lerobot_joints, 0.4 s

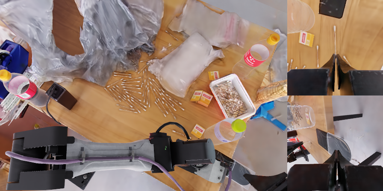R joints -43 121 71 -56 -54 -37, 288 -324 21, 42 71 -56, -3 -61 -79, 0. L joints -55 102 64 -17 4 25, 242 -108 57, 28 -50 -82, -96 -21 -19, 3. Camera 139 0 758, 27 16 -95, 52 -85 0
{"right_j1.pos": -42.7, "right_j2.pos": 121.0, "right_j3.pos": 70.5, "right_j4.pos": -56.3, "right_j5.pos": -54.0, "right_j6.pos": -36.7, "right_grip.pos": 0, "left_j1.pos": -55.3, "left_j2.pos": 101.5, "left_j3.pos": 63.6, "left_j4.pos": -17.1, "left_j5.pos": 3.8, "left_j6.pos": 24.6, "left_grip.pos": 3}

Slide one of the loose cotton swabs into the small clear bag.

{"right_j1.pos": -42.5, "right_j2.pos": 121.0, "right_j3.pos": 70.6, "right_j4.pos": -54.8, "right_j5.pos": -52.7, "right_j6.pos": -36.7, "right_grip.pos": 0, "left_j1.pos": -55.7, "left_j2.pos": 100.8, "left_j3.pos": 64.1, "left_j4.pos": -13.9, "left_j5.pos": 3.6, "left_j6.pos": 24.8, "left_grip.pos": 0}
